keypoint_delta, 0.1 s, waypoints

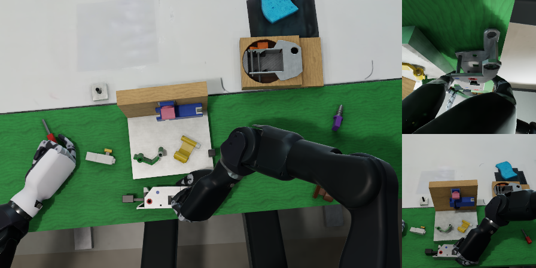R -42 1190 25, -69 70 15, -9 11 -99, 44, tips 6 90 174, 8 152 188, -6 94 121, -25 98 124, -43 98 120. L -315 1209 142, -31 57 76, 91 -3 40, 24, tips 4 117 162, 5 166 168, 14 113 108, 34 116 106, 51 119 104. Camera 1218, 0 99 13, 100 0 0

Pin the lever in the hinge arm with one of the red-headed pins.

R501500502497505458504495546t500499500i500500500l500500500 L500500500479500491523499510t500503499i500492499
